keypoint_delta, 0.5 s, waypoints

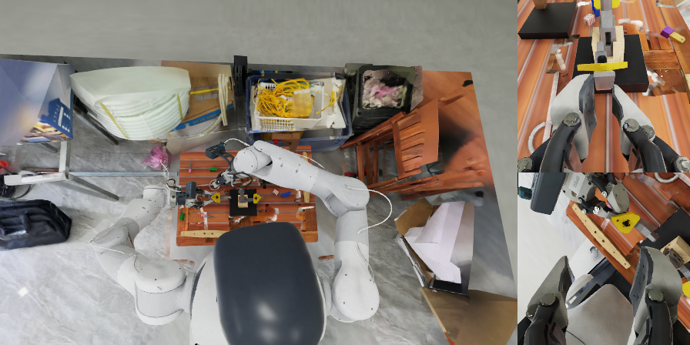R -142 1056 296, -55 83 -9, 66 50 55, 55. L -195 1218 269, 98 20 4, 4 3 -100, 13. Camera 1325, 0 95 30, 100 0 0

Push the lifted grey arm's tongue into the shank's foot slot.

R500497501497498499503502505 L517505505497505500500508474
